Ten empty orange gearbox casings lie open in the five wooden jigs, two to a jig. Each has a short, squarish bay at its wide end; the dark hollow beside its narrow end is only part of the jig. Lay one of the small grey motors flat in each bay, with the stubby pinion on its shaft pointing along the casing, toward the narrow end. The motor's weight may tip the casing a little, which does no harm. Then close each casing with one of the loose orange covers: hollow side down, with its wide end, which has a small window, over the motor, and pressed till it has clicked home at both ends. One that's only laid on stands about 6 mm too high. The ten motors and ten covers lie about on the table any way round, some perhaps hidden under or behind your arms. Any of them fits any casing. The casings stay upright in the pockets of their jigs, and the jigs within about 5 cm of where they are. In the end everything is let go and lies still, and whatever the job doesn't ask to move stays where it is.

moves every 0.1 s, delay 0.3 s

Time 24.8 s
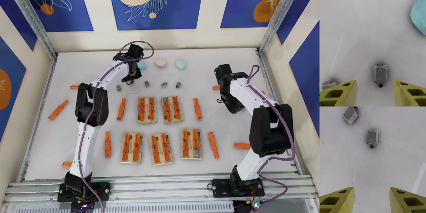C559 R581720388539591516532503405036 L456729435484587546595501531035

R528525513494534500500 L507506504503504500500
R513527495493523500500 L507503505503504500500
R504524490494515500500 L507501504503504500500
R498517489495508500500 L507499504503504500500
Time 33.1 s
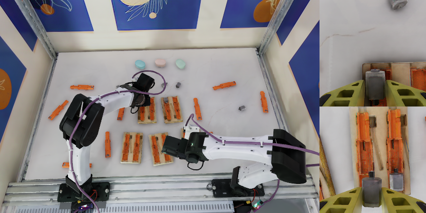C559 R524727337505591542600498492019 L472734403499586550600500502019

R494512497499498504490 L502492501
R495509496499498504490 L501492502
R496507496499498503490 L500493502
R498506495499498503490 L500496501
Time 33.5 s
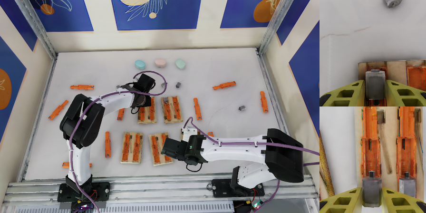C559 R522731338503590543600500493019 L473734402500586551600500499019

R499505495499498502490
R499505495499498502490
R499505495499498502490
R499504495499498502490
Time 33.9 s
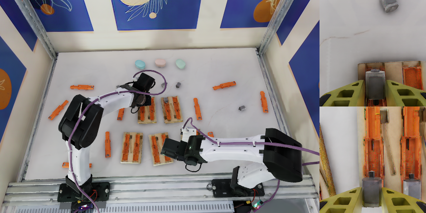C559 R521731338502590543600501493019 L473732403501586552600499499019

R497501497499498503490
R497499498499499503490
R497498499
R498497499
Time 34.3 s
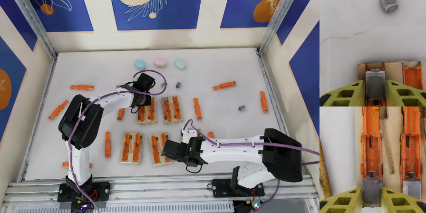C559 R522733337501590543600501494019 L473732403501586552600499499019

R499498499
hold
hold
hold
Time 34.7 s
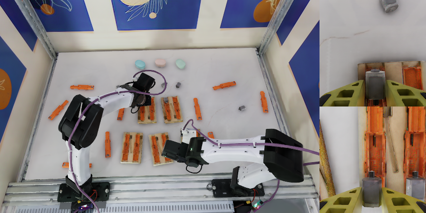C559 R521733337499591542600503495019 L473732403501586552600499499019

hold
R503502499500500499490 L500503500
R505504498500499498490 L500505500499499499490
R505504498 L500506500
R503504499499500498490 L500508499
R502504500499500497490 L499511499498499500490
R502504500 L499511498
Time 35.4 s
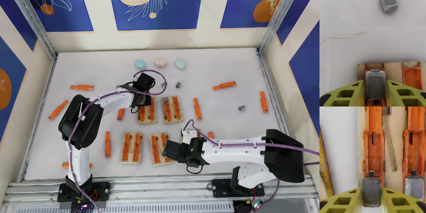C559 R522734336500591542600502495019 L473732403501585552600499499019

R502503500 L499510498
R502503500 L499510498
R502503500 L499510498
R502504500 L499510498
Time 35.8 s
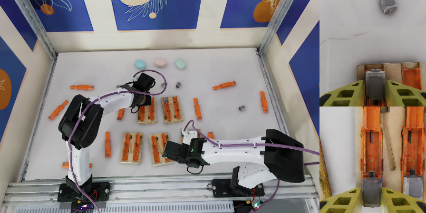C559 R522734336500591542600502496019 L473732403502585552600499499019

R502504500 L499510498
R502503500 L499510498
R501502500 L499510498
L499510498
L499509498
L499507499
L500503500
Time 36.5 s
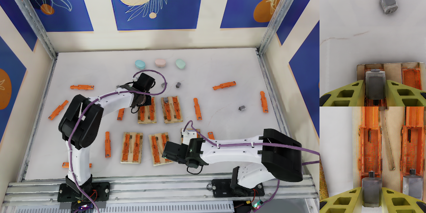C559 R523735336502591541600500496019 L473732403501585552600498500019

hold
hold
hold
hold
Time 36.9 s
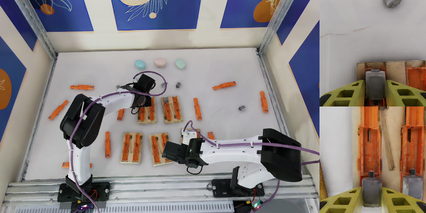C559 R523735336502591541600500496019 L473734402501586551600499500019

hold
hold
hold
R500500501500500500519 L500499500500500500518
R500500501500500500519 L500499500500500500518
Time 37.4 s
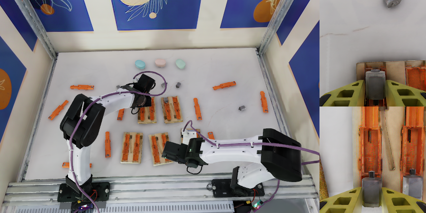C559 R522735336502591541600500496019 L473734402501586551600499500019

R500500501500500500514 L500499500500500500513
hold
hold
hold
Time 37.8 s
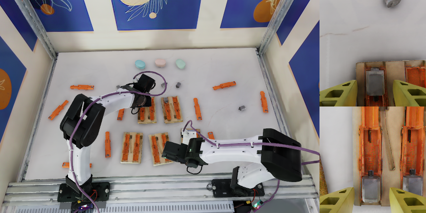C559 R522735336502591541600500496036 L473734402501586551600499500035

R498495501501500503500 L500494501501500500500
R496489501502500506500 L501488502502500499500
R496481501502500506500 L501477502
R496473501502500506500 L501465502
R498473501501500504500 L504456518502495497500
R500476500 L505452532501490496500
R504485499 L508464551501484494500
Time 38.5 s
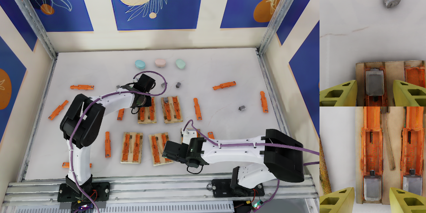C559 R521731336499591542600503496036 L474733403501586551600499500035

R504491499 L504492560497481495500
R504494499 L496525547492480497500
R501494499 L492540533490482499500
R500494500 L490537511492487500500
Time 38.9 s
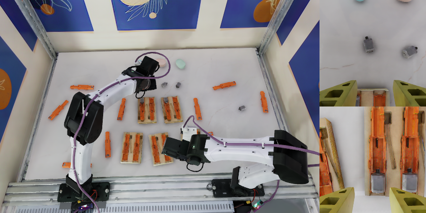C559 R521727336499591542600503496036 L481716422505581559599487510035

R499494500501501503500 L492527502495491501500
R499495500 L492517496497495501500
R499497500 L492515497499496502500
L492516497499497502500
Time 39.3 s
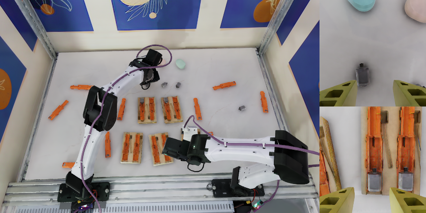C559 R522726336499591542600503496036 L481728431499585553596486523035

L493515498499498502500
L495510501
L495507502
L495507501
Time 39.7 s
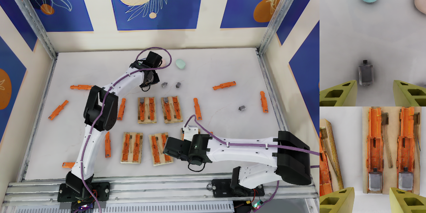C559 R521725336498591542600504496036 L481731429498586551596486526035

L494507501
L494507500
L494508500
L495507500
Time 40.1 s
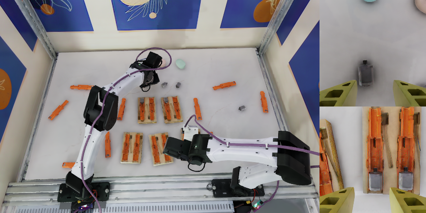C559 R521725336498591542600505496036 L481731430499585552596486526035

L495505500
L495502501
L496500501
L497499501
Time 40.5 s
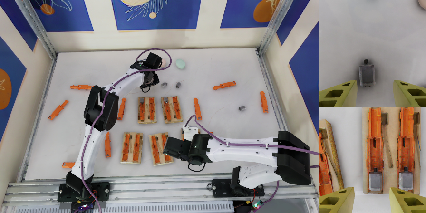C559 R521725336498591542600505495036 L480733429498586551596487526035

L499498501
hold
hold
hold
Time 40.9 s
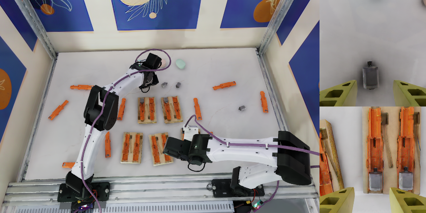C559 R521725336498591542600505495036 L479733430497586551595487527035

L500504501
L499507501
L499510502
L498512501
L499512502
L499512501
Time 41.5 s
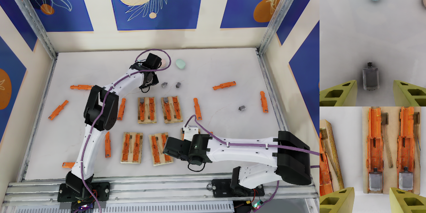C559 R521725336498591542600505495036 L479734430496585552595487527035

L500512501
L500510500
L500507501
L501504501
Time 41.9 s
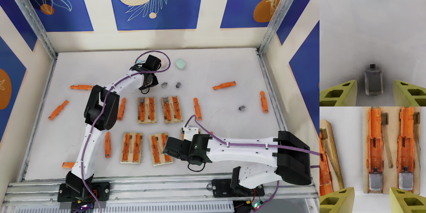C559 R521725336498591542600505495036 L479737430496585552595488528035

L501503501
L500503500
L500503500
L500503500
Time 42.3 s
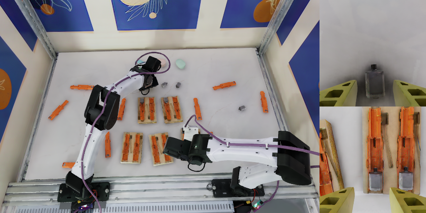C559 R521725336498591542600505495036 L479738430496585552595487528036

L500502500
hold
hold
hold
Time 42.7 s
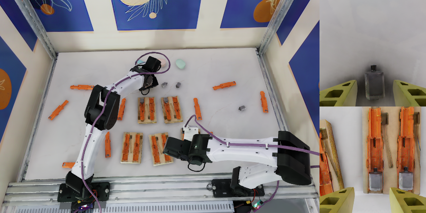C559 R521725336498591542600505495036 L479738430496585552595487528036

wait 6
R499494503499499500500 L500501499500500500474
R499488505498499500500 L500501499500500500474
R499489504 L501501499500500500486
R502495500497498498500 L501501499499501500491
R505502496497497497500 L501494499500501500491
R505504495497498497500 L501488499500501500491
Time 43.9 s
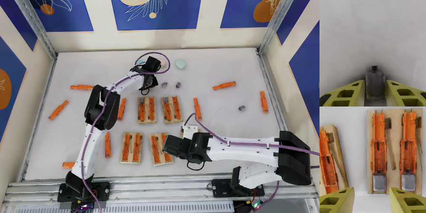C559 R519721338495590544600508495036 L478739430496585552595487528019

R504504496497498497500 L501475499
R504504496497498497500 L501461499
R499498510494497498500 L499445488500503500490
R494492524492497498500 L497432478501505500490
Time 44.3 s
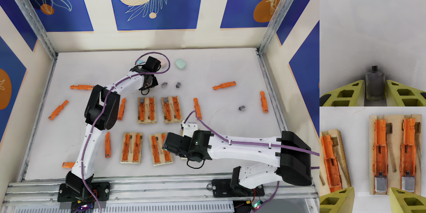C559 R520721338496590543600507496036 L478739430496585552595488528019

R485491546490496498500 L492436451500507501490
R479498556488492497500 L489436432502509500490
R476506565485489496500 L488446420503510499490
R473509570484487497500 L496456422506511497490
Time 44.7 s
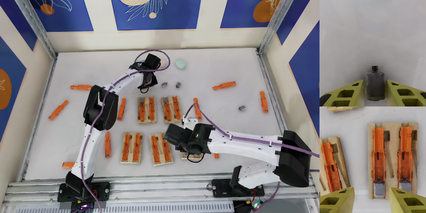C559 R519717346496592539600507494036 L476732426495587549596491526019

R478509545487488498500 L505465453508509496490
R487510517491489499500 L510470482508505495490
R497510493493492498500 L512472504509503494490
R496509491495494499500 L509475505508502495490
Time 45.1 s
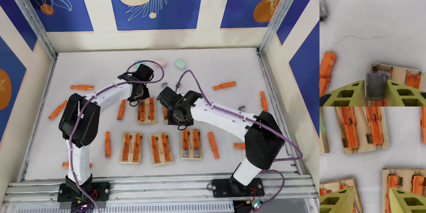C559 R512717372497596529600504497036 L469724398495589545598496518019

R496508494496497499500 L508476503506502496490
R495507495497498500500 L507477501506501496490
R496507496 L506477501505501496490
R496506497 L506480501505501497490
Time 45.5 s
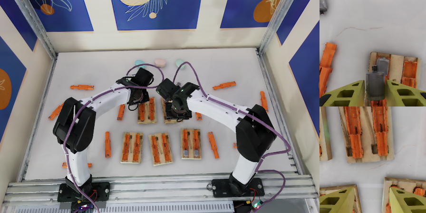C559 R512717371497597525600503502036 L470723399497588548598494516019

R497505498 L504488500503501498490
R498503499 L503497500
hold
hold
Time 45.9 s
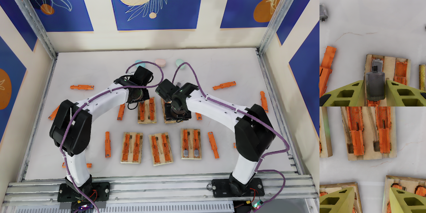C559 R512719370497597522600502504036 L471717399501585552598490515019

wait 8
L494501494
L487501487499501500490
L478502472499503501490
L471496461500504500490
R499500506499499499500 L471491449502505499490
R498501511 L474489442503506499490
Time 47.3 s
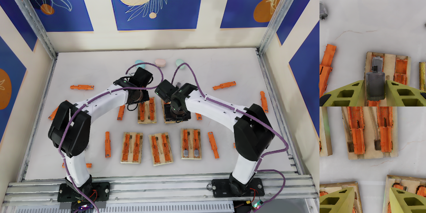C559 R512719370497597522600502504036 L469720395500587550599492514019

R494499524497498499500 L482492431502507500490
R493497533495498499500 L491496423501509501490
R491496545493496499500 L495499416500508502490
R493498550490495498500 L489503413498505504490
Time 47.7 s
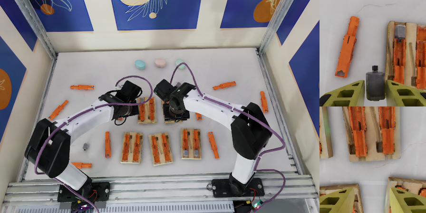C559 R509720372498598521600501505036 L460717376504586551599491507019

R493501551488494497500 L483510417498502506490
R494504548486493496500 L478517423498499507490
R499511535486493496500 L474531444498496508490
R504518522487493496500 L472539463499493509490
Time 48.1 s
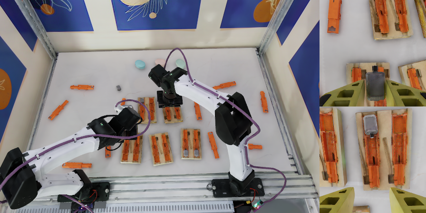C559 R504719388497598519600502506036 L465714352516584552599488490019

R511521502487495495500 L473537485500491508490
R512519493489496495500 L478530497502491505490
R512515490491498496500 L486521504503492503490
R509512494494499498500 L492516506504494501490
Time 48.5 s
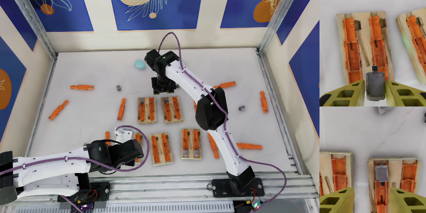C559 R499724405498599511599501511036 L462724331515587547598493483019

R508513496495499499500 L494512506504495501490
R508514496495499499500 L494510505503496502490
R507512497496499499500 L493508505503496502490
R505507500 L492506504503496503490
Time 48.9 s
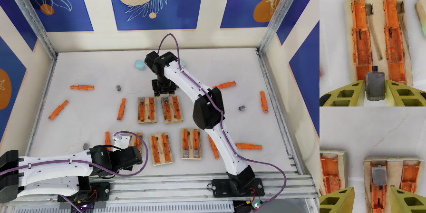C559 R500727403500600507599499512036 L460729331513587548599493486019

R505505502 L491505504503496503490
R505505501 L490504504502496503490
R505505501 L490504504502496504490
R505505501 L489505504502496504490
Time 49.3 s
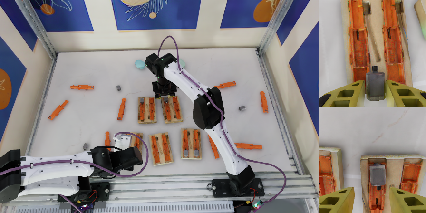C559 R501729402501600505599498512036 L461730331514586548599492486019

R504503502 L490504503502496503490
R502501501 L492503502501497502490
L496501502
L497500501
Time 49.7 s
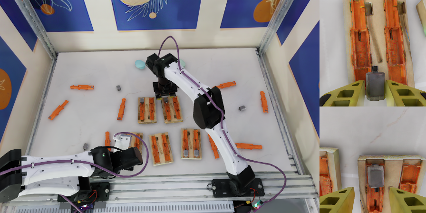C559 R502730402501600504599498513036 L460731332511586550599494488019

hold
hold
R500504499 L496504500499497502490
R500507498499500499500 L494507501498495503490
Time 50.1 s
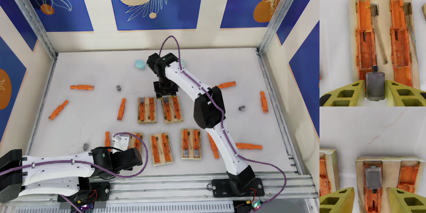C559 R502730402501600503599499513036 L459731332511586551599494489019

R501506499 L494507501498495503490
R500505500499500499500 L495506500498497503490
R500508500 L496505499499499503490
R500510499498500499500 L496506499499499504490
R500507500 L497504499499500503490
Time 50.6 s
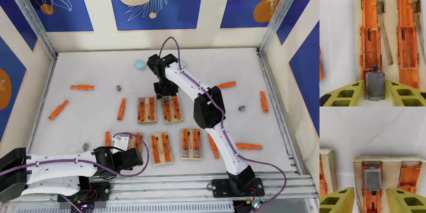C559 R502731402502600502599498513036 L458733332507586550600497493019

R500507499 L498503499
R500508499499500499500
R500507499
R500503500
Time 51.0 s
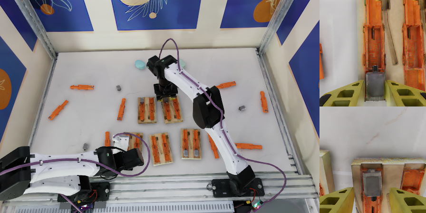C559 R502734402502600501599497513036 L457734332504587549600499493019

hold
hold
hold
R500501500499500499474 L499501500499500501518
